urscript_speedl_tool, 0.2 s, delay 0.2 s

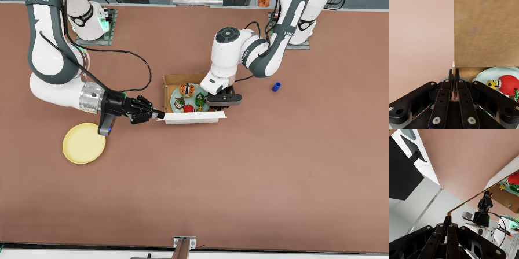R -109 636 262, 94 31 -14, -5 53 85, 4. L 101 846 366, 1 96 -28, -100 0 -4, 6. Camera 927, 0 95 32, 100 0 0

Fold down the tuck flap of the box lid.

speedl(in_tool([-0.001, 0.017, -0.001, 0.22, 0.01, -0.62]), a=5) # right
rq_move(255) # right
speedl(in_tool([0.000, 0.000, 0.000, 0.00, 0.00, 0.00]), a=5) # left
rq_move(255) # left
